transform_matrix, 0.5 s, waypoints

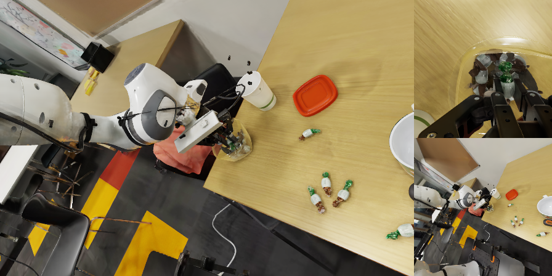R 550 36 59, -1 0 -100, -54 84 0, 19. Camera 229 -514 604, 37 71 -60, 26 -70 -67
matrix: -0.843 -0.538 -0.006 0.550 -0.538 0.843 -0.004 0.036 0.007 0.000 -1.000 0.059; gripper: 0.019

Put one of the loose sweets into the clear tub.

matrix: -0.845 -0.535 -0.004 0.554 -0.535 0.845 -0.004 0.035 0.006 -0.001 -1.000 0.055; gripper: 0.000
